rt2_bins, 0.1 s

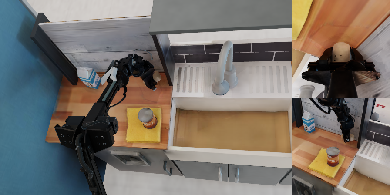R 425 -18 44, 24 -13 -96, 81 57 13, 33. Camera 9 -246 797, 41 27 -87, 11 -96 -24

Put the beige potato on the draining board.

0 112 117 128 129 132 127 167
